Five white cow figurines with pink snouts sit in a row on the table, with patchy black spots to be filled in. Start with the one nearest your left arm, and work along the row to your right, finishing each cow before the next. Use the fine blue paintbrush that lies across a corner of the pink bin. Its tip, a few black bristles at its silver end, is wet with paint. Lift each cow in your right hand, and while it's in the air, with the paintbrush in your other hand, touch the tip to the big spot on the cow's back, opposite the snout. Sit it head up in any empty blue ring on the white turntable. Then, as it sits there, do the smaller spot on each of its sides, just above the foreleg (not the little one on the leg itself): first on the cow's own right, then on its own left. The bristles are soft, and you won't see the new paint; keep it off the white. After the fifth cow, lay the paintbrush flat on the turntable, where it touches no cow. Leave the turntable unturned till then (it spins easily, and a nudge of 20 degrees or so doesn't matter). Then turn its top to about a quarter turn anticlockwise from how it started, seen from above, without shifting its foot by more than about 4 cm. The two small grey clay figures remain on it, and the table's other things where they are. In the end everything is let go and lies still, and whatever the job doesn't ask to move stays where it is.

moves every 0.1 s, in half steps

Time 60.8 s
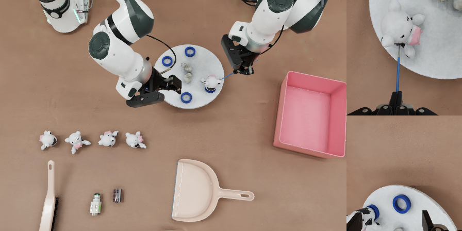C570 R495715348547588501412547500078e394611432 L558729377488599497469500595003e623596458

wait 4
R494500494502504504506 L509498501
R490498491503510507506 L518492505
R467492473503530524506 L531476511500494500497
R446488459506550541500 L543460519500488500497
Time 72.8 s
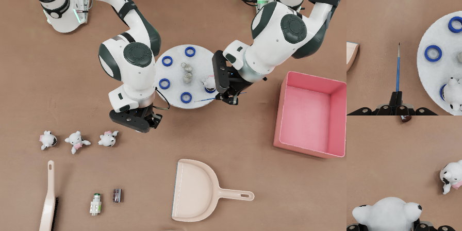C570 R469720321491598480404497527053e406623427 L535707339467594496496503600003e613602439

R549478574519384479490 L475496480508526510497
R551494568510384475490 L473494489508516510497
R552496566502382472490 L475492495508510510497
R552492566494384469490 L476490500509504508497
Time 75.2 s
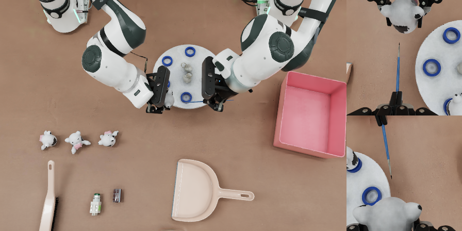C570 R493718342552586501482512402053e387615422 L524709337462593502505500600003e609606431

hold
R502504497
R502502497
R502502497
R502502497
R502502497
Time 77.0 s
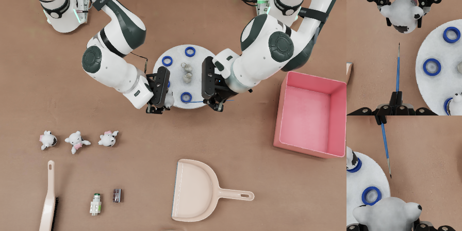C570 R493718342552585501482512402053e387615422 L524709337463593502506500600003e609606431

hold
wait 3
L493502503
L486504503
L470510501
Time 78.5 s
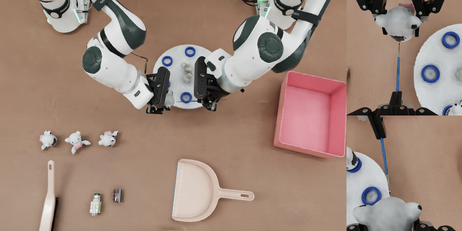C570 R494718342552585501482513402053e387615422 L519711338463593503506499600003e607608429

L492504490
L493504493
L495504497
hold
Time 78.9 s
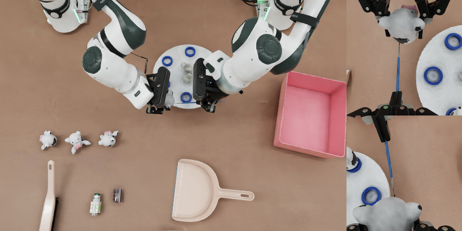C570 R494718342552585501482513402053e387615422 L518711337463593502506500600003e607608428

hold
L497498501
L492500502
L492500502
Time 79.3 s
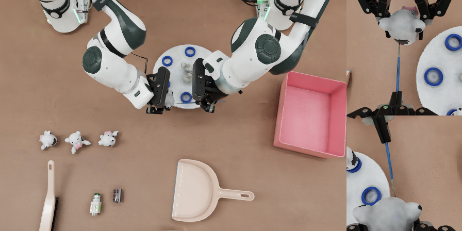C570 R494718342552585501482513402053e387615422 L518711337463593502506500600003e607609428

L494502501
L497502501
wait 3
L510498500
L523496498
R500498500 L554488498
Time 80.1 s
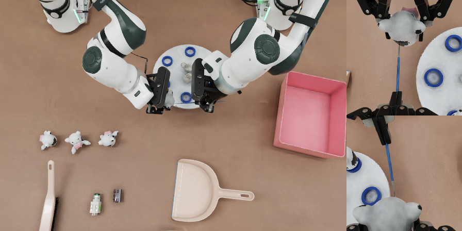C570 R494718342552585501482513402053e387615422 L518711337463593502505500600003e607609428

R502498501501502503490 L584480497
R506500506503516507490 L587480503
R510500509507530512490 L581478519501504498497
R517500518510556521490 L568480539502506494497
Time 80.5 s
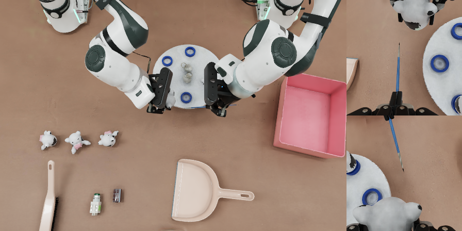C570 R495719343549587500473515405053e389615423 L527710333464593501504501600003e610607429

R513496516505550521490 L546484543503506495497
R518494520504562522490 L546486550502506494497
R510492514500552517490 L540490541502504494497
R508496513500564517490 L561492549501506488497
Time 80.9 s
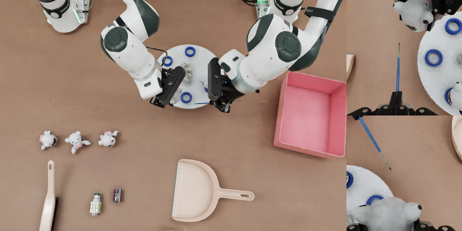C570 R499719346539592492446515417053e396614429 L530709336466594502505500600003e611605432

R504496508498554513490 L556492542500506490497
R508500513497566515490 L573490549500504486497
R507498512497556512490 L562488544501504488497
R512498515493566510490 L578488555501504484497
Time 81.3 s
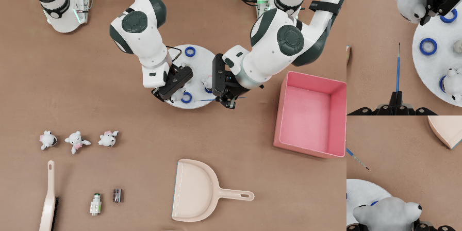C570 R501719348528594482423511438053e401614434 L536709339471596502507500600003e612603436

R511498512493556507490 L567488548501502488497
R512498515492568509490 L582488558501502484497
R508498513493556507490 L567488550502502487497
R513500513488568507490 L578488555501502484497
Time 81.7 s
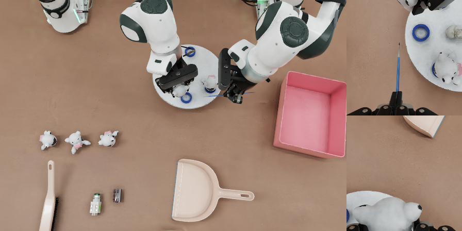C570 R503718351517595472406506465053e406614440 L543708343477597502508500600003e614601440

R512502508488554504490 L562488547501500488497
R519506511482574505490 L572488554500500486497
R525514512476584500490 L574488555500502486497
R533520512468596500490 L577488557501502484497
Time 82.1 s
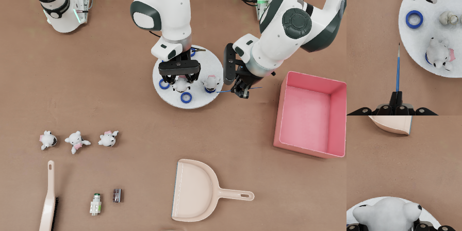C570 R505716355503593462400504502053e411615446 L550707347483598501509500600003e616599445

R535540509469578499490 L566488549501500488497
R532558502472558498490 L556490542500500490497
R521582487481532499490 L541492535500500493497
R505596475487516501490 L533494530
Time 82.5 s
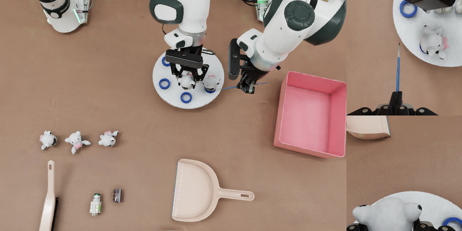C570 R509724360491589455405507531053e420622451 L555707350486599501510501600003e617598449

R499592470492506502490 L526496525
R501584474492502502490 L525496524
R503562481493500500490 L523496523
R506544485494500498490 L523494520
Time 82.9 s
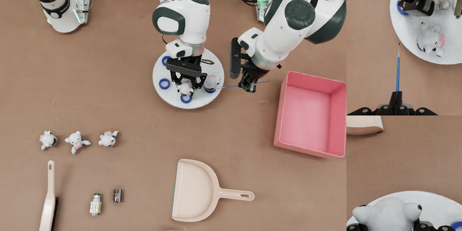C570 R508734358489588454406506533053e424627450 L556707352488599501510500600003e617598450

R506528485494500498490 L516492516
R504522483494500498490 L509494508
R504522483494500498490 L502498504
R503526485494498498490
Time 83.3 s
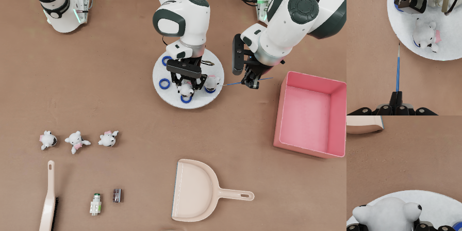C570 R509736358490588454406506533053e425628450 L559706354488599501509500600003e618597453

R503528485 L495504497
R503528485 L495504497
R502524487 L494504494
R502520487 L494504494
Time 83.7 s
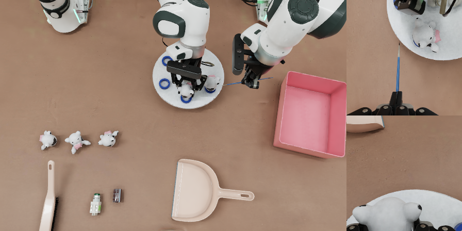C570 R509737358490588453406507533053e425628450 L559706354488599501509500600003e618597453

R502516487 L494504494
R502516487 L494504494
R502516487 L494504494
R501516488 L494502494
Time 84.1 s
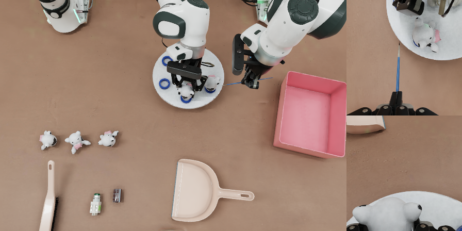C570 R509738357490587452406507532053e426629450 L559706354489599501510500600003e618597453

R500514493 L494500494
R501508496 L494498494
L496498495
R503496502 L497498498
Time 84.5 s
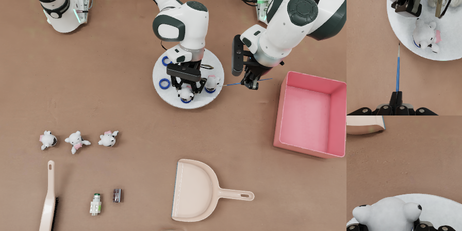C570 R509740356490587451406508532053e426630449 L558706353488599501510500600003e618597453

R502496504
R502496504
R499498504
R498498503
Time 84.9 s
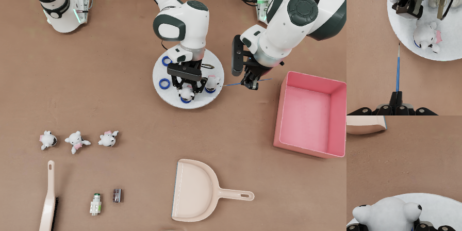C570 R510740356491587451406508532053e426630449 L558706353488599501510500600003e618597452

R496498502
R496498502
R496498502
R496498502
R498498503
R498498503
R498498503
R496498502
R496498502
R497496501
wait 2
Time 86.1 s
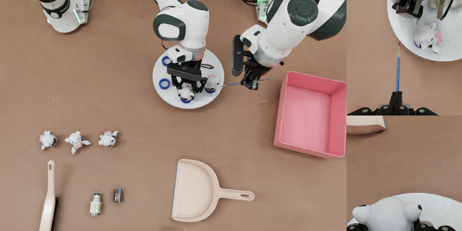C570 R509739356490587451406508532053e426630449 L558706353488599501510500600003e618597452

hold
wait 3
R499512502
R499522502
R499522502
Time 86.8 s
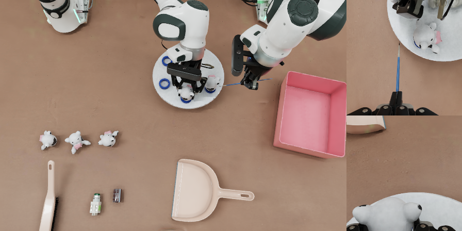C570 R509740357490587451406507532053e426630449 L558706353488599501510500600003e618597452

R498520499
R502512497500500500525
R503508495498500499525
R503508495498500499525
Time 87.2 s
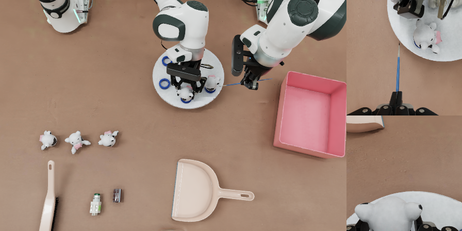C570 R509740357490587452406507532065e426630449 L558706353488599501510500600003e618597452

R503508495498500499520
R504498501498500499506
R506490506
R509454526
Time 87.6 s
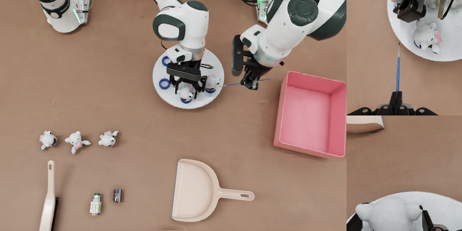C570 R509740357490587451406507532078e426629449 L558706353488599501510500600003e618597452

R515420546
R505402554502500497500 L500502500
R495396554506500494500 L497502501
R450420517517498482500 L476526503
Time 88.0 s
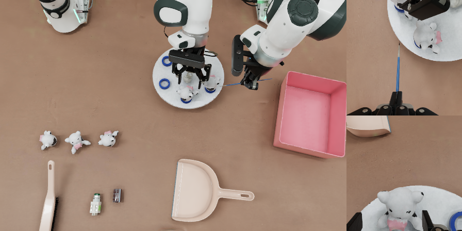C570 R511726362492587451406510532078e421623451 L558706353488599501510500600003e617597452

R411446481528494473500 L455550506
R373466448542490459500 L421588510
R351472428549488449500 L394618510
R343466421551486443500 L402612506
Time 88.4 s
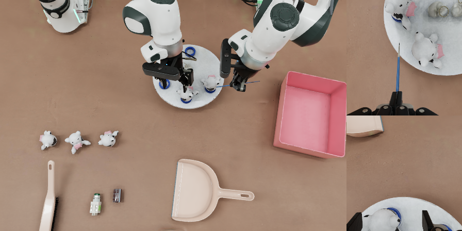C570 R495720353511595470407521532078e406612446 L548716356486599501511501599003e615599448

R385470449534490457500 L435580497
R394466453533490455500 L456556490
R411472460533492455500 L479524481
R407474452538490451500 L489506481499498494497
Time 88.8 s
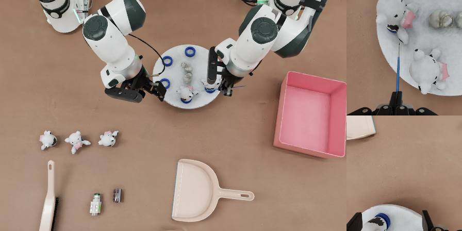C570 R477715344533594490412535533078e392607439 L541725357485599503511499599003e612602440

R420480454527492463500 L491500484
R448482463519496472500 L495500487499498494497
R491486482510498482500 L495502489499498494497
R518492498505498489500 L497502491499498494497
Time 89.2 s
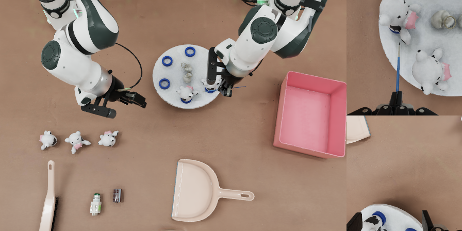C570 R465713338543590500416541535078e386606436 L541725356486599502510500599003e612602440

R528496502503498492500 L496504492
R523498498501500491500 L494504494
R514498493503502492500 L497504498
R511498491503502492500
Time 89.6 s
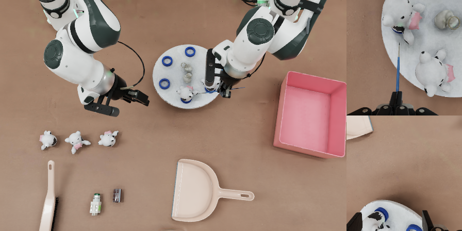C570 R468712340545589501416542534078e386606436 L540726355487599501510500600003e611602439

R507500490
R504502491
R500506490 L503498502
R500506493 L503498502
